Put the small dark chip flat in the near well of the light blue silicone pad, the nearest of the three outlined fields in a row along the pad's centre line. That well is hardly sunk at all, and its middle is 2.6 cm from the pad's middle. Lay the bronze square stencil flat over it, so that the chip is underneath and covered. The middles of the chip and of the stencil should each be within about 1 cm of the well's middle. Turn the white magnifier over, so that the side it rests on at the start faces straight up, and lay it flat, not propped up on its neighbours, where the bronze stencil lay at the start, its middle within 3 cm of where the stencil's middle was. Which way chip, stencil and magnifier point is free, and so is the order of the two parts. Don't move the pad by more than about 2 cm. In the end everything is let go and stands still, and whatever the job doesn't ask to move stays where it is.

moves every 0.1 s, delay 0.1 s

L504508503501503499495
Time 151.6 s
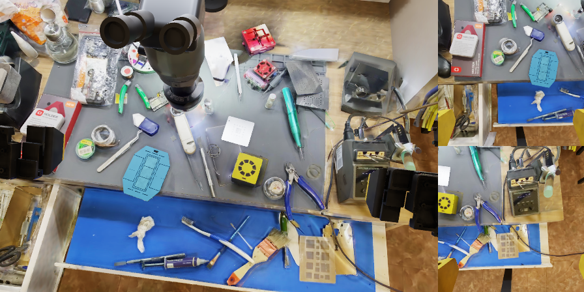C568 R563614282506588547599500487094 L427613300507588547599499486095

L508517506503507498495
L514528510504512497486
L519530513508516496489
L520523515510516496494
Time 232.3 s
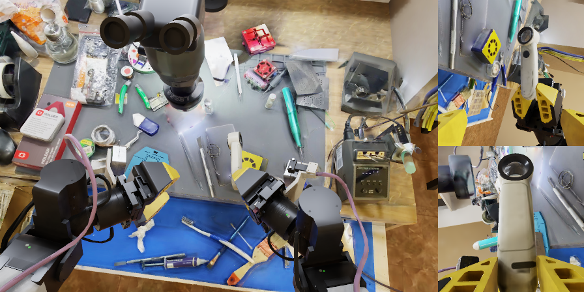C568 R505655298436534569521594473028 L478651294581540544530409528075

R500482495500502516490 L515485515501491487500
R500484495500501513490 L512486514501492489500
R501485496501501511490 L511489511501493491500
R502485496502502510490 L512493508501495492500
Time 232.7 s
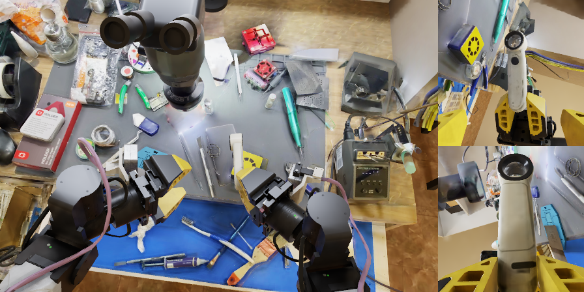C568 R506652298434529570508594468028 L483648297582531548518407531075

R502486496502501510490 L511496506500495492500
R501487495502501509490 L509496507501495493500
R501486496502501509490 L509495507501495493500
R501487496502501508490 L510494507501496493500
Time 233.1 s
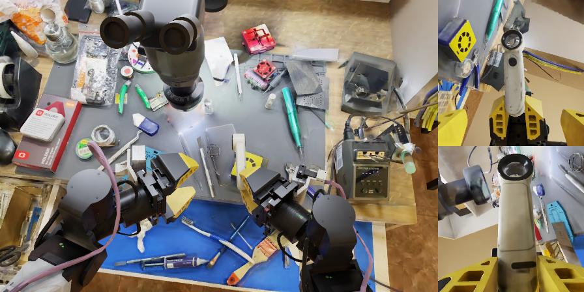C568 R507651297434526570500594465028 L487649297583528549512406533075

R501487496503501507490 L508495506501496494500
R501488496504501505490 L505495505501497496500
R500489496504500504490 L502496504502497497500
R499490496504500503490 L501496503502497498500
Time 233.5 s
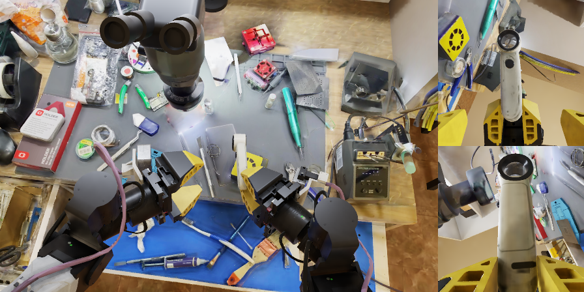C568 R507651297434525571496593464028 L489648298583525549508406534075

R499490497505500502490 L501498503502497499500
R500490497505500502490 L501499502
R500491497505500502490 L500499502
R499491497505500501490 L500499502
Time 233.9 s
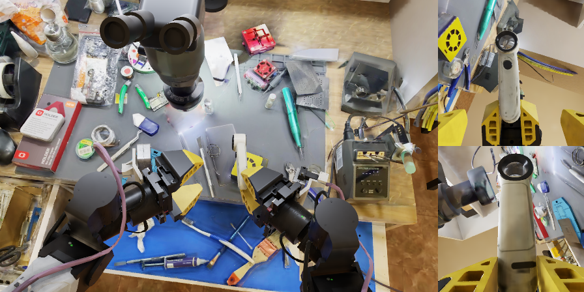C568 R507650297434524571495593464028 L489648298583524550507406534075

R500491497504500501490
R500492497504500501490 L500499502
R500492497504500501490
R499493497504499501490
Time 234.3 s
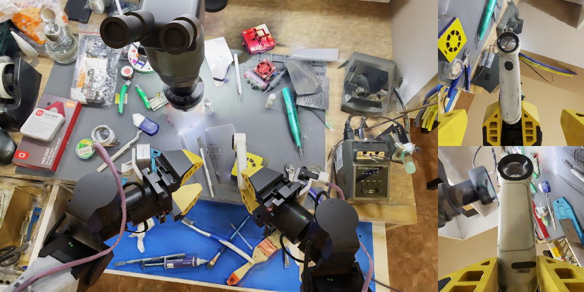C568 R507650297434524571495593464028 L489648298583524551507406534075

R499493497504500501490
R499492497504500501490
R500493497504500501490
R500493497504500501490
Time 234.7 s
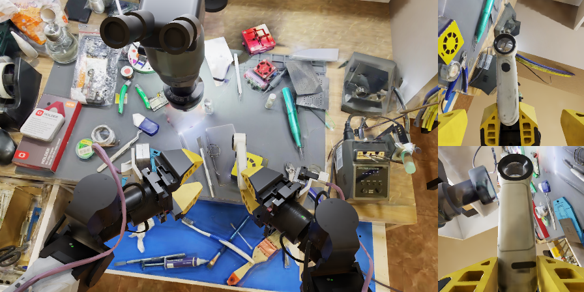C568 R507650297433524571495593464028 L489647299582523552506405532075

R500493497504500501490
R500493497504500501490
R500493497504500501490
R500493497504500501490
R500494499503500501490
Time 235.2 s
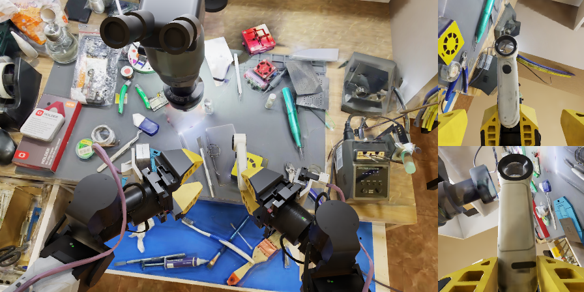C568 R507649297433522571495594466028 L489647299582523552506406532075

R499496499
R499498500
hold
hold
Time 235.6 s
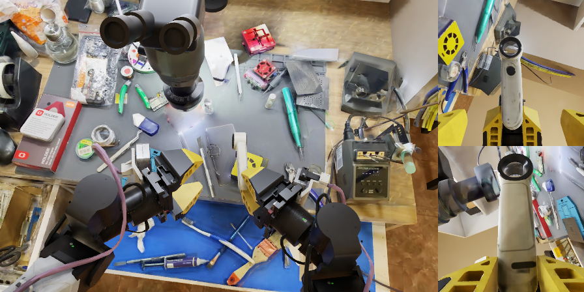C568 R507648297433521572495594467028 L489647299582523552506406532075

hold
hold
hold
hold
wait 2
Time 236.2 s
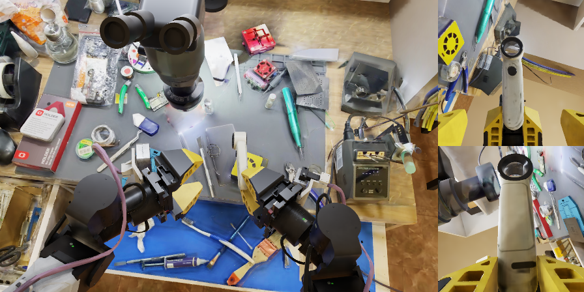C568 R507648297433521572494594468028 L489647299582523552506406532075

L506501502500501500500
L511502504499502499500
L521501508499503499500
L529495512501504497500
L532488517503503496500
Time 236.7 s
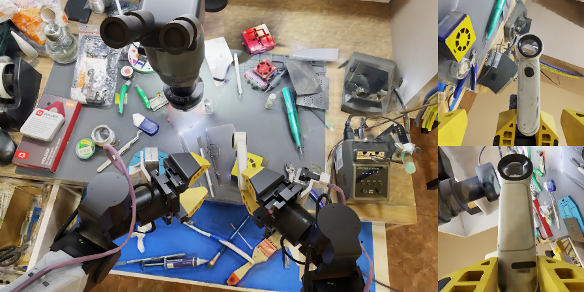C568 R507648297433521572494594468028 L494653299584528547509408538075

L529486518504502495500
L519485515505500496500
L516487514505499496500
L514488514504498497500
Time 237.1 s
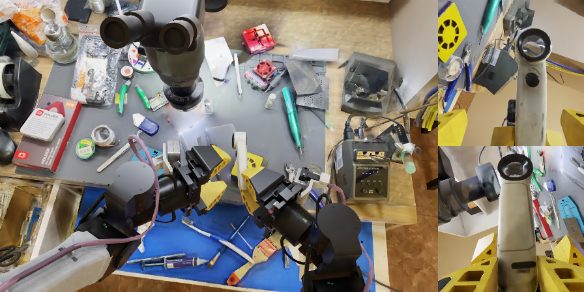C568 R507648297433521572494594468028 L501653302585526545509408537075

L514490514504498497500
L512490513504498497500
L511490512504499497500
L510490511504499497500
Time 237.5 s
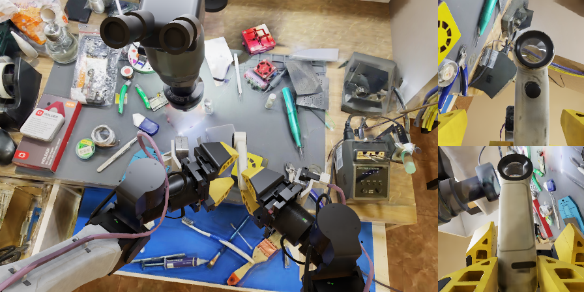C568 R507648297433521572494594468028 L504654304585526545509407537075

L510489511504499497500
L510489511503499497500
L510490511503499498500
L508489509503499498500
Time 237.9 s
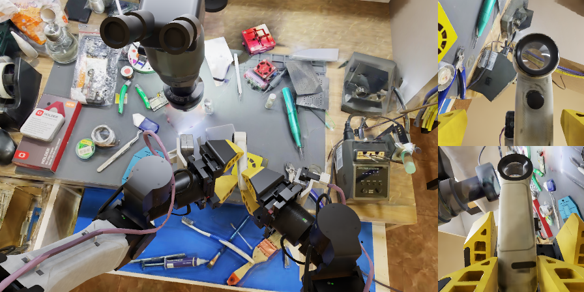C568 R507648297433521572494594468028 L507655305585526545508407537075

L505490507503499498500
L503490506503499498500
L503490506503499498500
L503490506503499498500
L503491506503499498500
L503491506503499498500
L503491506503499498500
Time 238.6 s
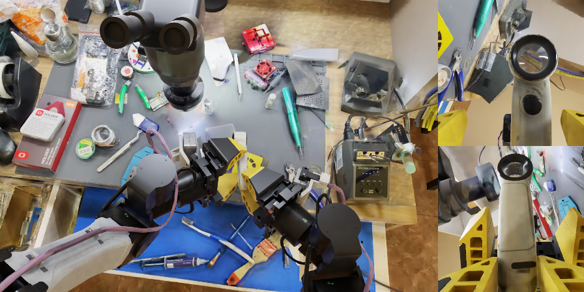C568 R507648297433521572494594468028 L508655306585525546508407536075

L503491505502500498500
L502491505502500498500
L503491505502500498500
L502491505502499498500
L502491506503499498500
L502491506503500498500
L503491505503500498500
L502491505
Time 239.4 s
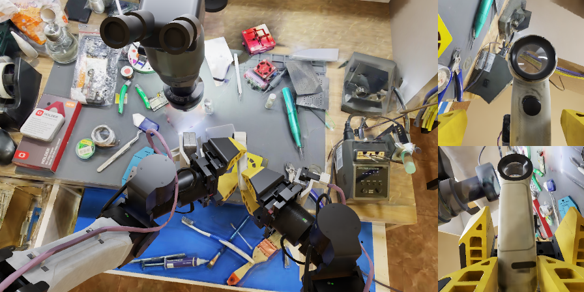C568 R507648297433521572494594468028 L508655306585525546508407536075

L502491505502499498500
L502491505502499498500
L502491505502500498500
L502491505503500498500
L502491505503500498500
L502491505503500498500
L502491505
L502491505
L502492505
L502490506502499499481
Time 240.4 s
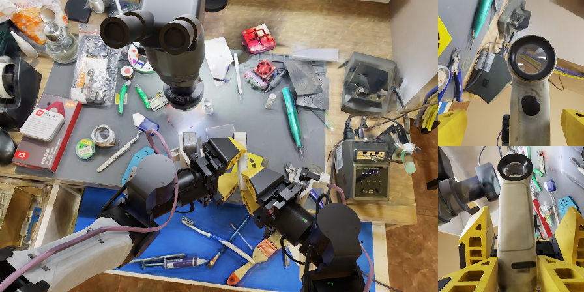C568 R507648297433521572494594468028 L508654306585525546507407536075

L503489507502499499481
L503489507502499499490
L503489506
L502491505
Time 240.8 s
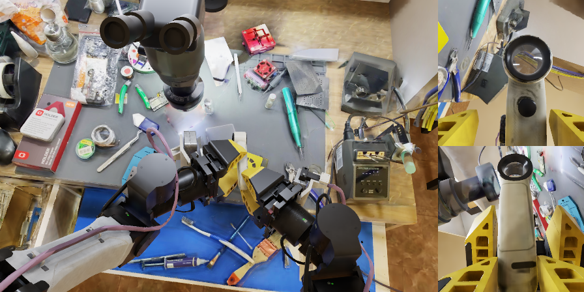C568 R507648297433521572494594468028 L508653307585524546507407535056

L501492505
L502492505
L502492505
L502492505
L502491505
L502492505
L502492505
L502491505
L502492505
L502492505
L502492505
L502491505
L502492505
L501493504
L501495503
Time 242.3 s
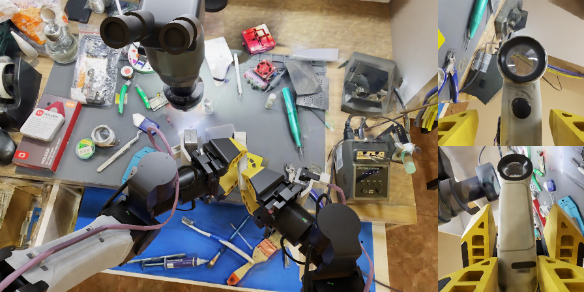C568 R507648297433521572494594468028 L508653307585524547507407535056

L501495503
L501495503
L501495503
L501495503
L500495503
L500496502
L500498501
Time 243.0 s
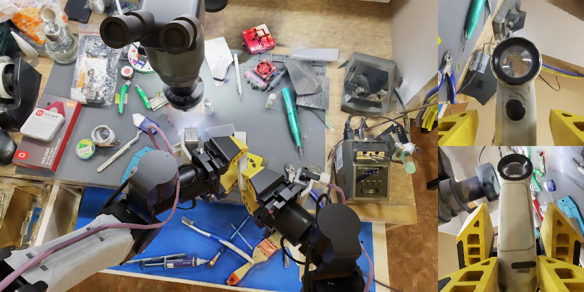C568 R507648297433521572494594468028 L509652308585523547507406535056

L500498500501500500462
L499498501501500499462
L499498501501500499479
L499498500501500500487
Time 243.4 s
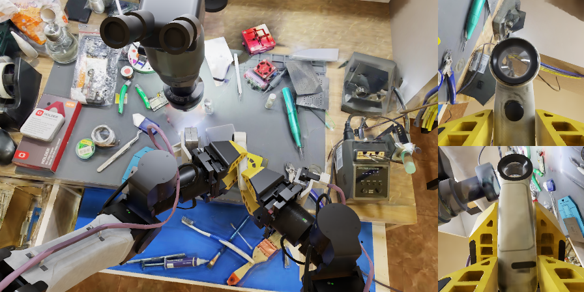C568 R507648297433521572494594467028 L509652308585523547507406535032

L500498500501501499487
L500498500501500500487
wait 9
R500499500500500500540
R500499500500500500540
R500500500500500500530
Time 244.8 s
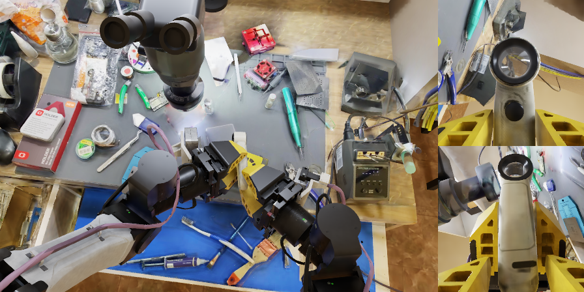C568 R507648297433521572494594468066 L508652308585524547507406534032

R500499500500500500506 L500498500
L500498500
L500498499
L501498499
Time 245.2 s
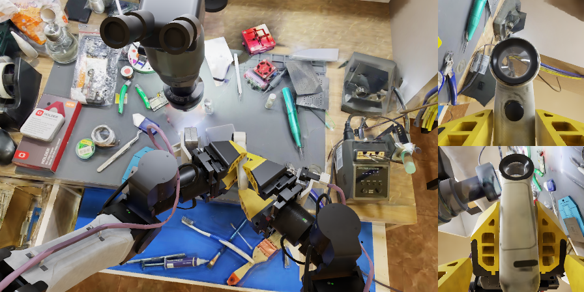C568 R507648296433520572494595468072 L508652308585524547507406534032

L501498499
L500498500
L500498500
L500498500
L501498499
L501498499
L501498499
L500498500
L500498500
L500498500
L501498499
L501498499
L501498499
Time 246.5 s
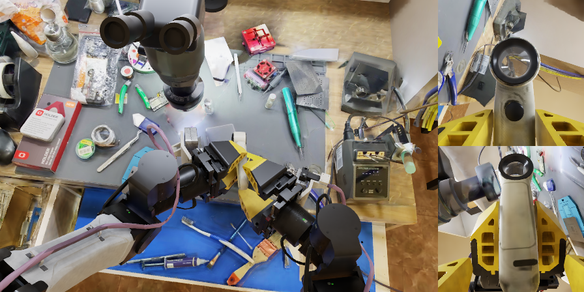C568 R507648296433521572494594467072 L508652308585524547507406534032

L500498500
L500498500
L500498500
L500498499
L500498499
L500498499
L500498500
hold
R504498496
R508497492
R516495484
R522497478
R527503474498497494500
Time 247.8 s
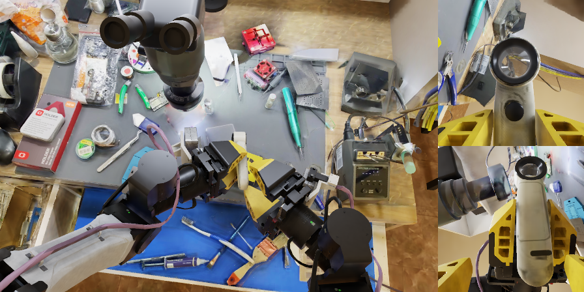C568 R512642295436517575493596472072 L508652308585524547507406534032

R529509473497495488500
R532513475497494481500 L501500499501502503490
R533511478498493477500 L502501499502503506490
R519510483498492483500 L502502499502503506490
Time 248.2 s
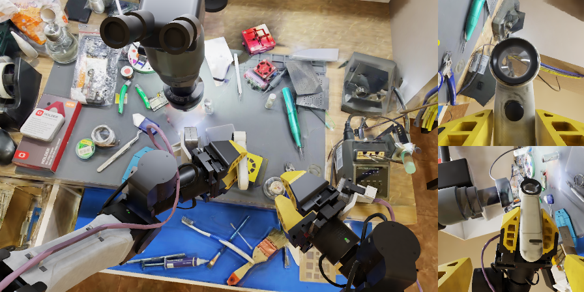C568 R526640290441524577507597475072 L508651308585524547508406533032

R519511482498491482500 L504506499503505512490
R523512481498492481500 L504510498504507518490
R519508485499493485500 L503511497502506516490
R522507485500493483500 L503513496503507519490
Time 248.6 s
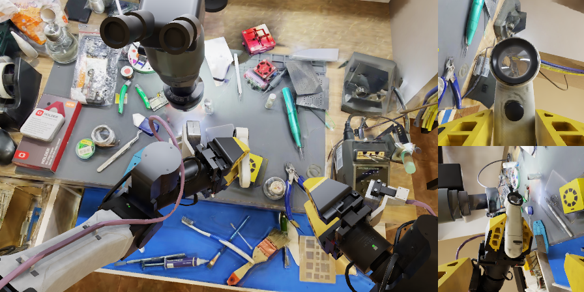C568 R537639287447534577527594477072 L510650309584529546518405527032

R524509482500492482500 L503518494503508522490
R518507485499493486500 L502518494502506519490
R507506488500493492500 L501517495503507521490
R493508490499492498500 L499520495503507524490
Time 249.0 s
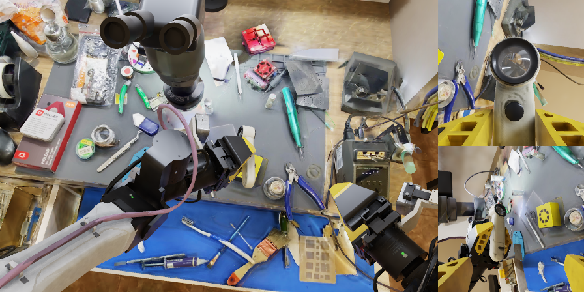C568 R545639285452542577543588479072 L511651308582540542534408521032

R492507493498494501500 L500518497505508527490
R493504496498496503500 L500518497505508528490
R494503497498497503500 L498524496505508530490
R495502498499497503500 L496529495504508532490
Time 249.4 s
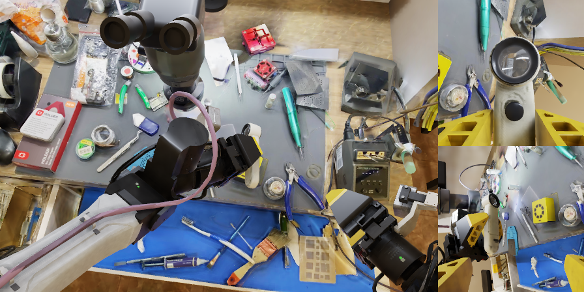C568 R544641283450544575545587479072 L514649309576551541553415508032

R495502498499497503500 L494534496503508533490
R496502499499497503500 L493536497502508533490
R496502499499498503500 L492534497503507533490
R496502499499498504500 L491532497503507533490
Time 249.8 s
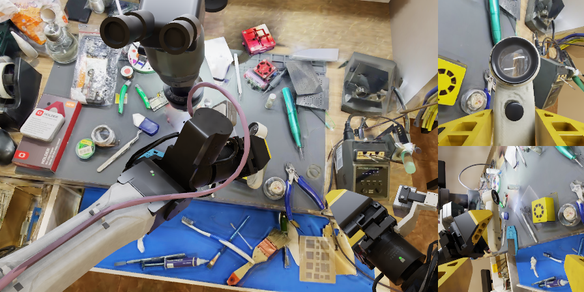C568 R544641283450544575545587479072 L515651310564565540572431497032

R496501498499498504500 L492533500504508533490
R496501498499498504500 L492534503504508533490
R495501499499498503500 L490538514503507531490
R495501499499497504500 L488541523502506530490
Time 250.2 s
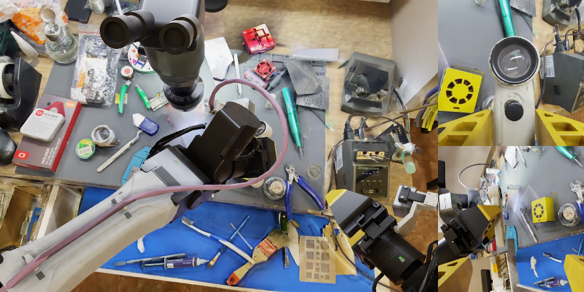C568 R544641283450544575545587479072 L517655312551576541586450486032

R495501498499498504500 L487540530502505528490
R496501499499498504500 L485539533502505526490
R495501498499498504500 L481536536502505525490
R496501499499498504500 L480535537502505525490
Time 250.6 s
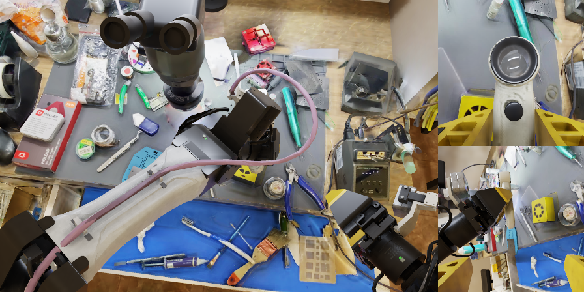C568 R544641283450544575545587479072 L518661321539581543592466479032

R496501499499498503500 L481535536501505525490
R496501498499498503500 L482536534501505525490
R496501498499498504500 L481540529500505524490
R496501499499498504500 L479541523499504523490
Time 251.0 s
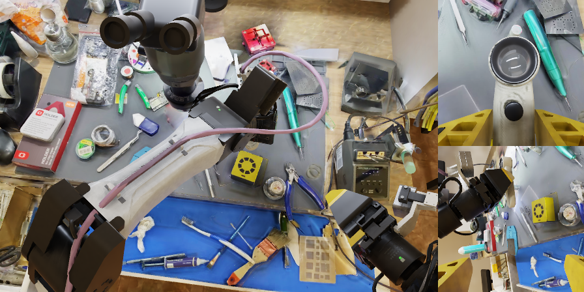C568 R544641283450544575545587479072 L517666336527584547595485472032

R495501499499498503500 L479538514498503520490
R495501499499497504500 L480536509497501515490
R496501498499498504500 L481534505496500511490
R496501498499498503500 L482532505496499509490
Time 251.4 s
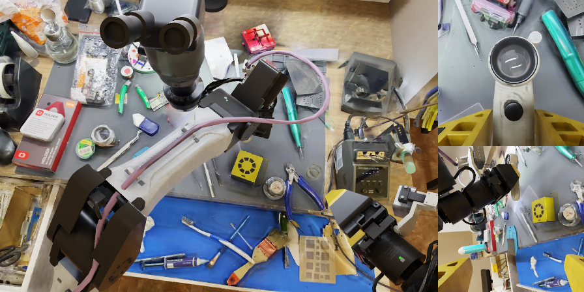C568 R544641283450544575545587479072 L515671340520586548595495469032

R495501498499498504500 L484530504496499508490
R495501499499497503500 L486530502496499507490
R495501499499498503500 L487530501496499507490
R496501498499498504500 L487532500496499506490
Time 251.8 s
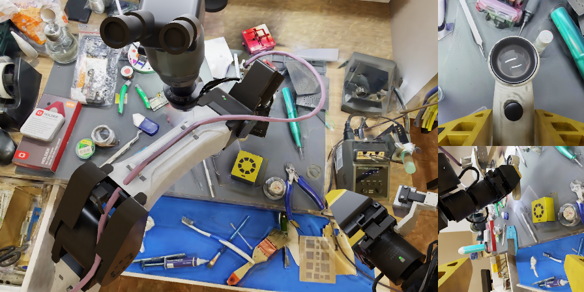C568 R544641283450544575545587479072 L514673341519585548595496468032

R496501499499498504500 L485535500495498507490
R496501499499498503500 L484538499495498507490
R495501499499497503500 L484536498495498507490
R496501499499498504500 L485533497495499507490
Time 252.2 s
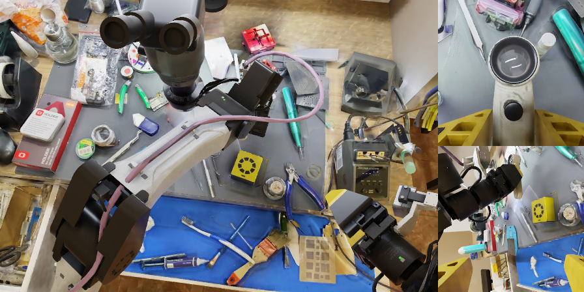C568 R544641283450544575545587479072 L513675342519585549595496469032

R496501499499498504500 L486529497495499507490
R496501499499498503500 L487528497495499507490
R495501498499498504500 L486528497495498507490
R496501498499498504500 L486528496494498507490
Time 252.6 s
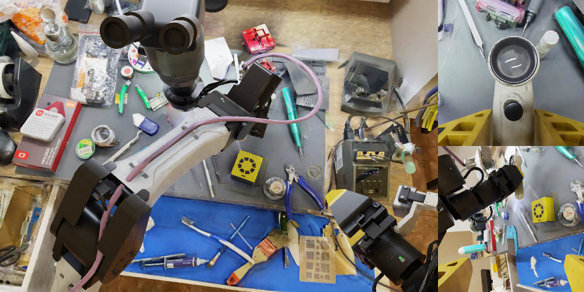C568 R544641283450544575545587479072 L513676342519585549595497468032

R496501499499498504500 L486528496494498507490
R495501499499498504500 L486528496494498507490
R495501499499497503500 L486528496494498507490
R496501499499498503500 L486527496494498507490
R496501498499498504500 L487524496495498506490
R496501499499498504500 L490515496497499504490
R496501499499498504500 L493507497498499503490
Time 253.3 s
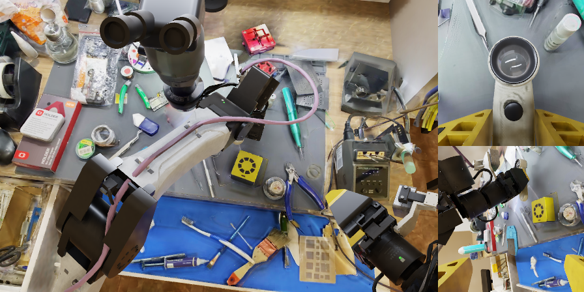C568 R544641283450544575545587479072 L511681342516587546595499469032

R495501499499497503500 L495506497498500503490
R495501499499498504500 L495504498
R496501498499498504500 L495504498
R496501499499498504500 L495504498
R496501499499498504500 L495504498
R495501499499497504500 L495504498
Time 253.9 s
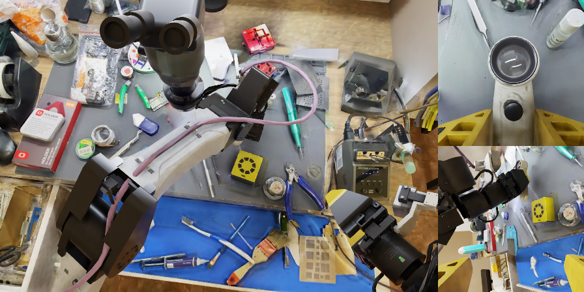C568 R544641283450544575545587479072 L511681342515588546595499469032

R495501498499498504500 L496504498
R495501499499498504500 L497503499
R496501499499498503500 L499502499
R496501499499498503500
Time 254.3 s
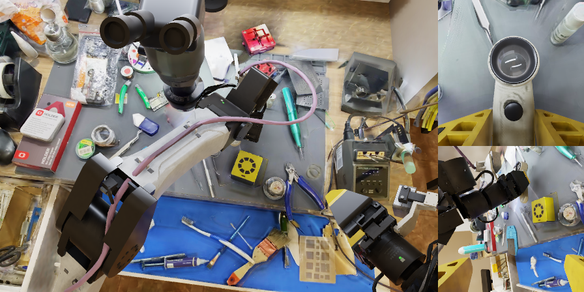C568 R544641283450544575545587479072 L510682341514588545595501469032

R496501498499498504500
R496501498499498504500
R496501499499498504500
R495501499499497503500 L500504500
R495501498499497504500 L500506501
R496501498499498504500 L499509501
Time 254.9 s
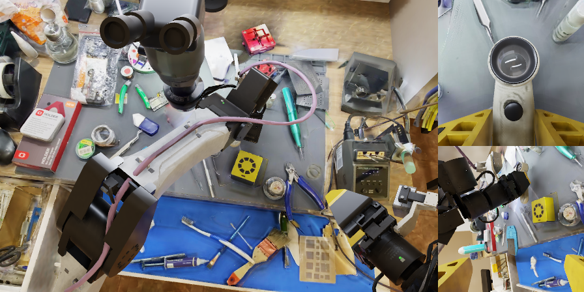C568 R544641283450544575545587479072 L509683341513589544595501469032

R495501499499498504500 L499510501
R495501499499497503500 L499510501
R495501499499498503500 L499511501
R496501499499498503500 L499512501
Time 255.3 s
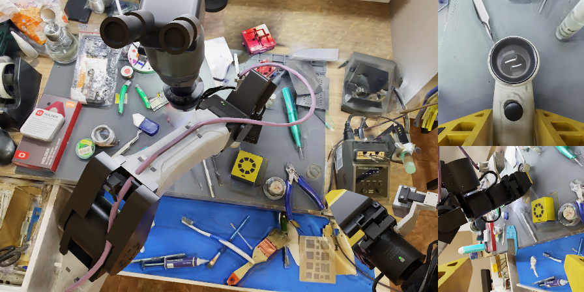C568 R544641283450544575545587479072 L509685341513589544595501469032

R496501499499498504500 L500512501
R496501499499498504500 L500512500
R496501499499498503500 L499509500
R496501499499498503500 L499506500
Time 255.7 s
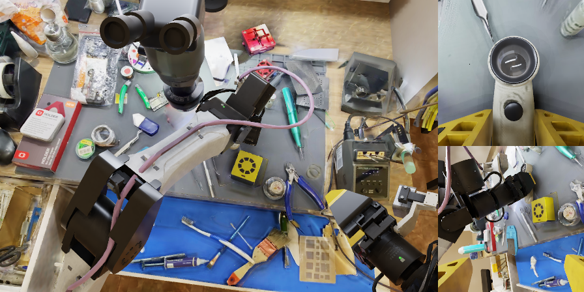C568 R544641283450544575545587479072 L509687341513589544595501469032

R496501499499498504500 L500504501
R496501499499498504500 L500503501
R496501499499498503500 L500503500
R496501499499498503500 L500503500
R496501499499498504500 L500503500
R496501499499498504500 L500503500
R496501499499498503500 L500503500
R496501499499498503500 L500503500
R496501499499498503500 L499503500
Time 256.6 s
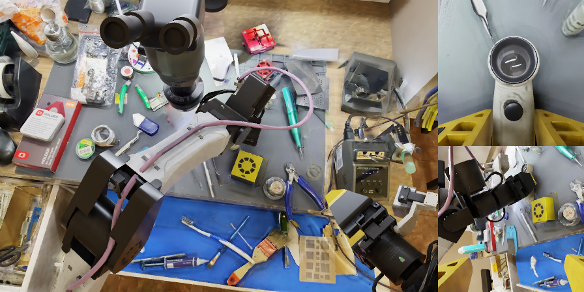C568 R544641283450544575545587479072 L509688342513588545595501469032

R496501499499498504500 L499503499
R496501499499498504500
R496501499499498503500
R496501499499498503500
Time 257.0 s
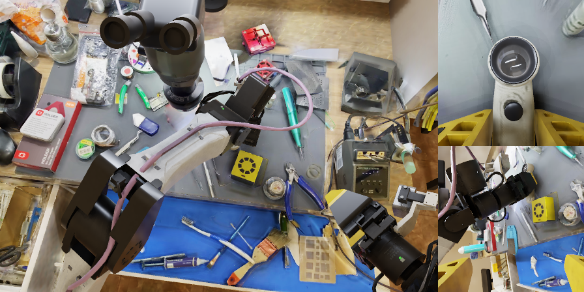C568 R544641283450544575545587479072 L509688342514588545595501469032

R496501499499498503500 L499502499
R496501499499498503500
R496501499499498503500
R496501499499498503500
R497500499499498503500
R497500499
R498499499
